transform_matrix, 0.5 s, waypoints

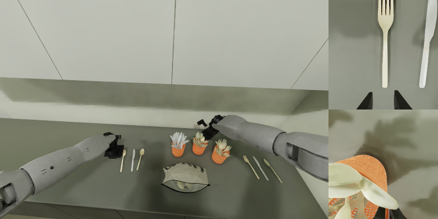R 723 -229 115, 16 17 -97, 60 -80 -4, 4. L 588 347 107, 12 0 -99, 5 -100 1, 21. Base. Camera 155 59 894, 74 0 -67, 0 -100 0
right matrix: 0.787 0.595 0.163 0.723 0.572 -0.803 0.169 -0.229 0.231 -0.040 -0.972 0.115; gripper: 0.004
left matrix: 0.992 0.051 0.117 0.588 0.051 -0.999 -0.002 0.347 0.117 0.008 -0.993 0.107; gripper: 0.021
base: 0.000 0.000 0.000

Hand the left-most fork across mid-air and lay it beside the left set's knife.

right matrix: 0.783 0.602 0.157 0.718 0.579 -0.798 0.171 -0.227 0.228 -0.043 -0.973 0.109; gripper: 0.000
left matrix: 0.992 0.050 0.117 0.588 0.050 -0.999 -0.001 0.347 0.117 0.007 -0.993 0.107; gripper: 0.022
